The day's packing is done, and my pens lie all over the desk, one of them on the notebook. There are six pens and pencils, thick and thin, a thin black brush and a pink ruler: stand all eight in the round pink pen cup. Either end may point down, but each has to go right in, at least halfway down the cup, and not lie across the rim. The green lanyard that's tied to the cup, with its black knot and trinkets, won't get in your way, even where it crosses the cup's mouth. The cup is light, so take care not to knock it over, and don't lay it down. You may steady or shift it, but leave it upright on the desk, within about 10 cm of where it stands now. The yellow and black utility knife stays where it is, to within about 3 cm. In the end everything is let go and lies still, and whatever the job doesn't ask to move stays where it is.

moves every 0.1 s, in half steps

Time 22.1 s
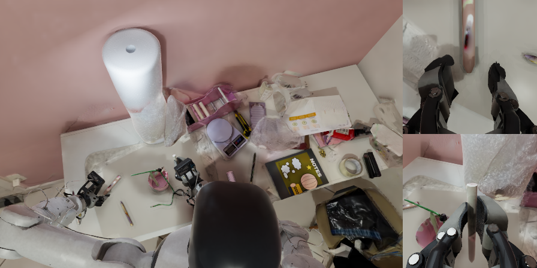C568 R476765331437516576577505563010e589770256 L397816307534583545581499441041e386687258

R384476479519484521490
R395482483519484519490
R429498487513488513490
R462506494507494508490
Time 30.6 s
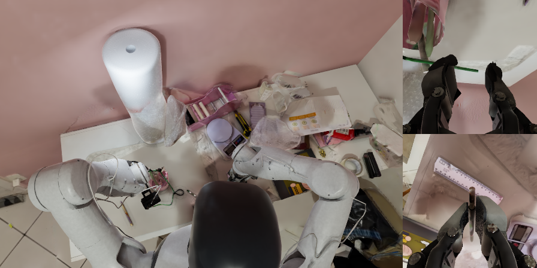C568 R544798313491598481423505564008e598684291 L439785313485597517416497446033e429650280

R398434501477548522493 L417538455445494461500e413542488
R400438503479548523493e464468498 L424552445446496463500e429566515
R398440505482548525493e466468496 L432562440448498465500
R400442506484548525493 L442578436450498469500
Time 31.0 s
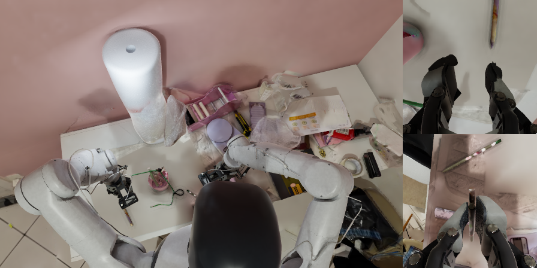C568 R522785311465589473451507587008e591678291 L426794302514596476415499447033e414662282

R402444508484548525493 L446590435456498473500
R398446509488546529493 L462596446467500480500
R394448507490546531493e512508501 L473598460477500487500
R394448505490546531493e516518505 L491570479488500493500
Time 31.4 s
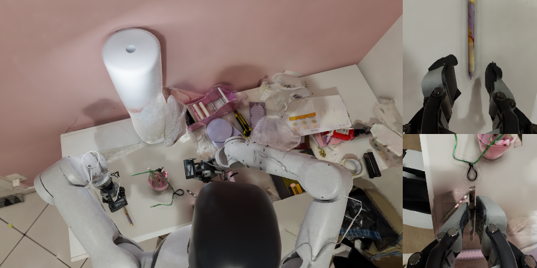C568 R497772315436575485488509599008e590678291 L418814291529584453415499447033e410687291

R392448507492546533493 L495544488494500498500
R390450509496546532493 L500520498
R388452511498544532493 L502506498
R386456509500542530493e475550522
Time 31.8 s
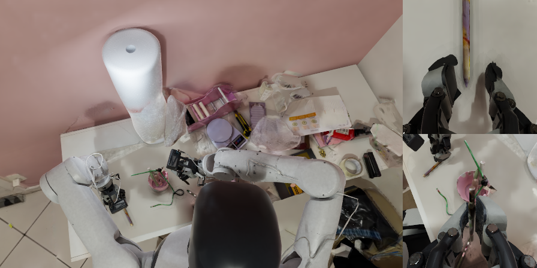C568 R474762320419558512522511597008e588682293 L417818290529583452415499447033e410692293

R387460511502540530493e464562526
R392468509502536530493
R401476512504534526493
R436490508503524518493
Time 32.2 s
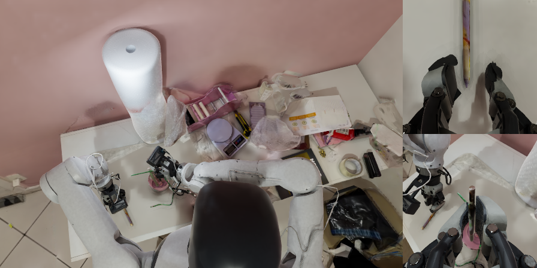C568 R454756324416541536545514588008e579693297 L417818290529583452415499447033e410692293

R466502498501514512493
R488506501500508504493
R494502498
R498496500e504510502
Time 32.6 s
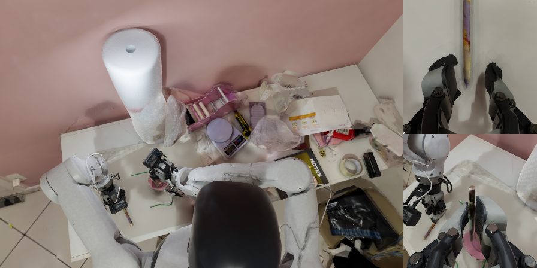C568 R451757324417539540549515586008e575697298 L418818290529583452415499447033e410692293

Re506510502
hold
hold
hold
R500514502 L498506502
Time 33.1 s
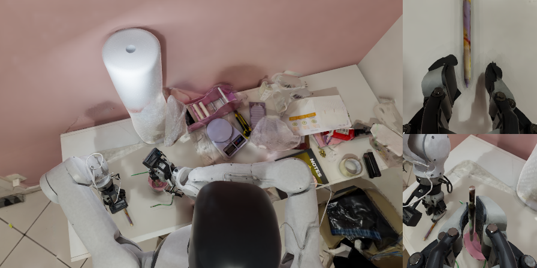C568 R451757324417539540549515586008e576698298 L418818290529583452415499447033e410692293

R500528500 L498512504
R500556498 L498518502
R499572492 L498518498
R501582490 L498514496
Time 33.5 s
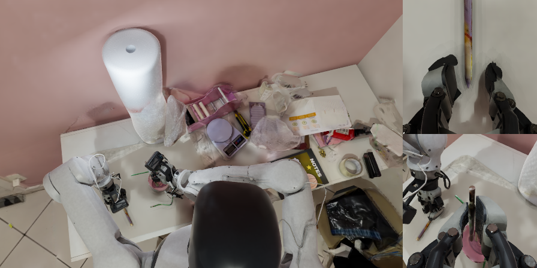C568 R452765324417538541549515586008e574704298 L417821291529583452415499447033e411695293

R501582490e494564498 L500508496
R499574492e496564496 L500504498498500500466
R502570494 L498504498498500500466
R502546496 L498502498500500500480
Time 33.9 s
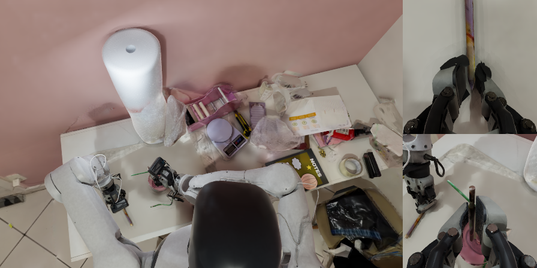C568 R452781323417538541549515586008e573715298 L418822291529582452415499447008e411696294

R500530494 L498502498500500500492
R498512496500500500514 L498502498500500500492
R498508498500500500512 L498502498500498500492
R496502498500498500509
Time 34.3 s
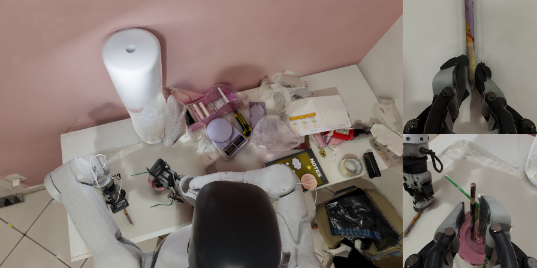C568 R452784323417538541549515586018e572717298 L418822291530582452415499447008e411696294

R498502496
hold
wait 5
R508488495 L500486498502500502492
R516474493 L500470500504500504492
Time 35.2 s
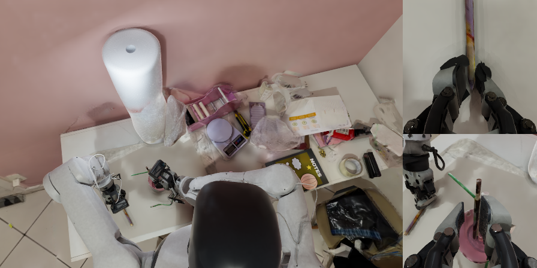C568 R453783321417539540548515586018e574715298 L418820291529583453415499447008e411692292

R548446497 L513432511511496509492
R578428495 L523404521517494515492
R606446503500502502512e611462487 L540390531525494518492
R621474510500502502512e621478474 L548390535529492522492
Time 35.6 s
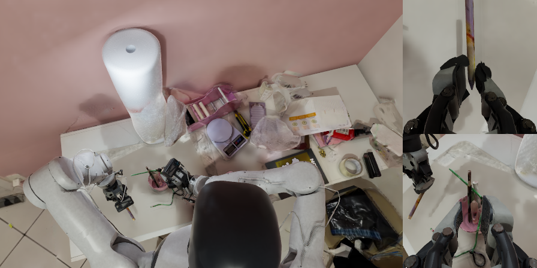C568 R469772320416538539548515587026e590708296 L423802296519592466418496442008e411672285

R628508520500504500508 L557392538532492524492
R626526524 L557398540534492528492
R622542528 L561404542536494532492e528418438
R620548532e585520452 L567410546538496534492e537434452
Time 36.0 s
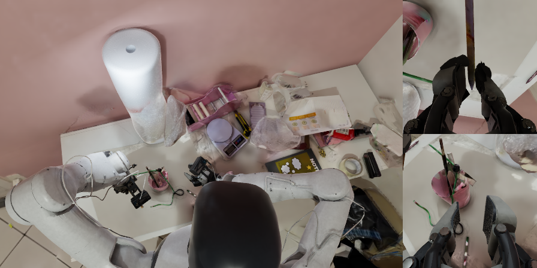C568 R493778324416538539547515587030e609706289 L434783305499600492425494435008e419652275

R610550531e573528453 L575418549539496538492
R600552532 L573426547539496542492
R566536522 L577442549539498546492
R541524515 L580452553539496548492
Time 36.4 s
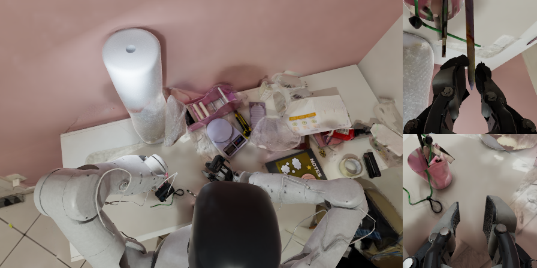C568 R509786328417538540548515586030e619710283 L448769316467592519433491426008e441643275

R516508507 L577478549533498546492e677510535
R510504505 L571496547531500542492e663538536
R504500504 L548514527518502527492
R504500504 L527520514509502515492
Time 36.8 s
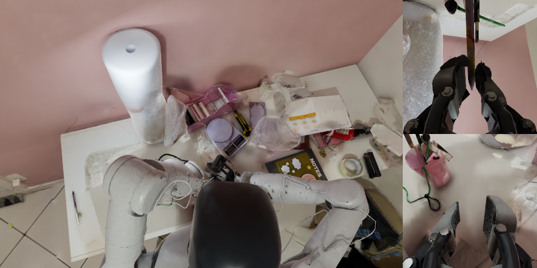C568 R511787328417538540549515586030e619710282 L460767323446577534436489424008e469647280

R504500504 L506512506504500506492
R504500504 L504504502e497506508
Le490502507
hold
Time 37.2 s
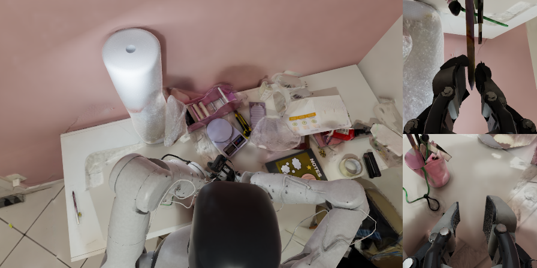C568 R511787329417538541549515586030e620710282 L460769324444575535437489423008e471649282

hold
hold
L500514498
L500528498
L500550498
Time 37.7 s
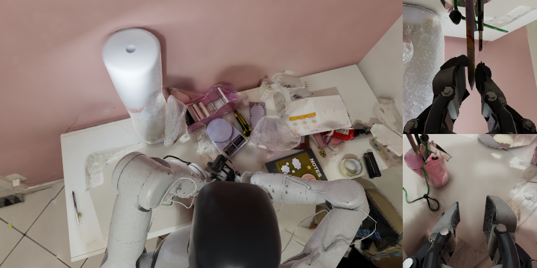C568 R511787329417538541549515586030e620710282 L461773324445575535436489424008e472652285

L500564496e498558554
L499572492e490568561
L503578488
L501570492
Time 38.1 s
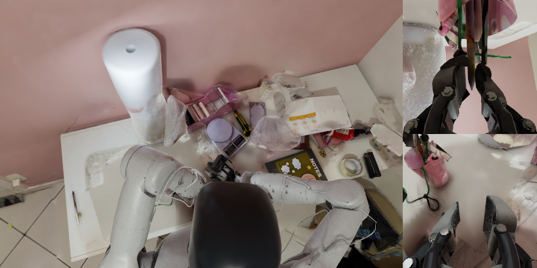C568 R511787329417538541549515586030e620710282 L461787322445575535436489424008e472664294

L500560494e494564536
L498540498e482548531
L502528494
L502512500500498500514
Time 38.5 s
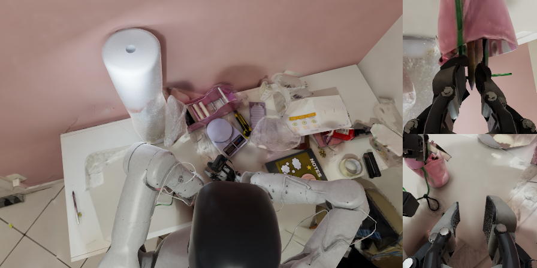C568 R511787329417538541549515586030e620710282 L461794322444575535437488424009e471672299

L500504502500500500512
L500502502500500500509e486506507
L498500500e488506507
hold
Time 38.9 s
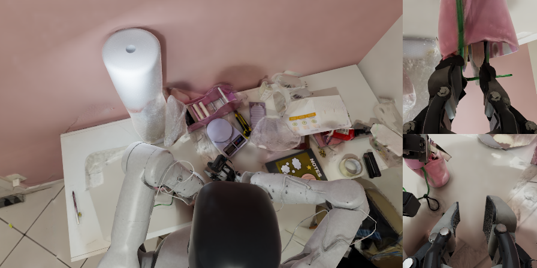C568 R511787329417538541549515586030e620710282 L461795322444575535437488424019e470673300

hold
hold
hold
L502484496500496500500
L504468494498492498500
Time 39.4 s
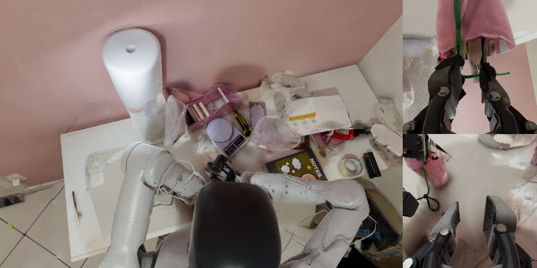C568 R511787329417538541549515586030e620710282 L461793321443575533438488422019e468671299

L489438489495476490500
L469412482493458484500
R493500492497500492500 L443418486495444478514e375428464
R487500485495498484500 L427436485496438474514e357448459
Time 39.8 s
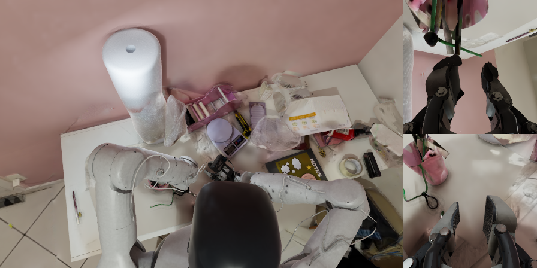C568 R511788328419542540550514585030e618709283 L453778317446584510465489407028e451658293

R465514462488496469500 L409458482498434472508
R452532447485498455500 L407472484500432472500
R440542434483494451500 L403484484502430472500
R442552434481496449500 L401492488506430472500
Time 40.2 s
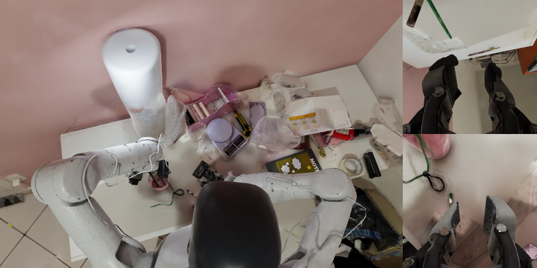C568 R504797318439572533554507584030e605705291 L434773313465593488511491401032e423655281

R444562440483498453500e387516545 L401500486510430473500
R446572443483498457500e382534536 L401506486512430475500e380534412
R459580453486500469500 L403514488514432475500e387546403
R468580468491500479500 L403520488519432477500
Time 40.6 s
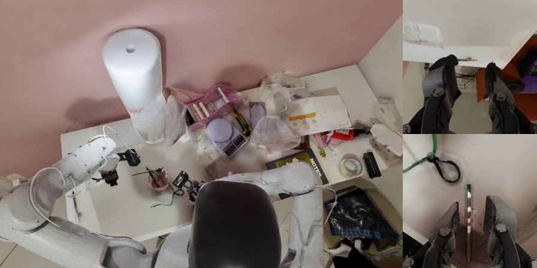C568 R495812309461589525556501583030e585709297 L414775310490598486556494417032e401661264

R487560483493500486500 L403524490521432479500
R493536490498500494500 L403528490523432480500
R498516496 L401536488525432486500
R498506496 L399542487525434490500
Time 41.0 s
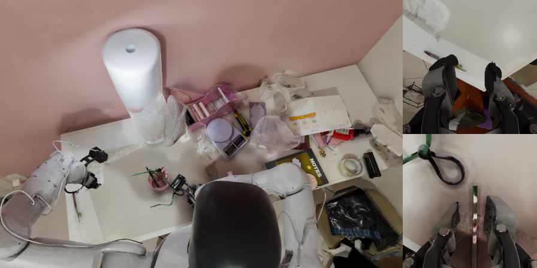C568 R495819307465591523556500583030e579714298 L395782309506600503588496453032e391666248

L399550485524436492500
L399556485524438494500
L403566482524442498500
L405574480522442503500
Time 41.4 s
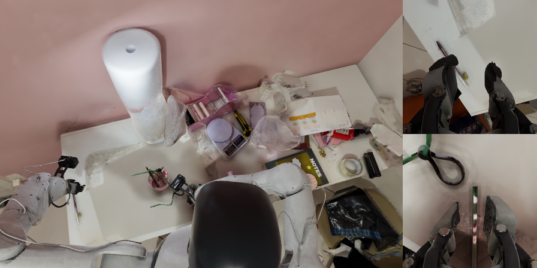C568 R494819307465591523556500583030e579714298 L374793307503597525600498495032e388672244

L413588482520446503500
L419598483518452503500
L441600484512462503500
L457600485508470505500
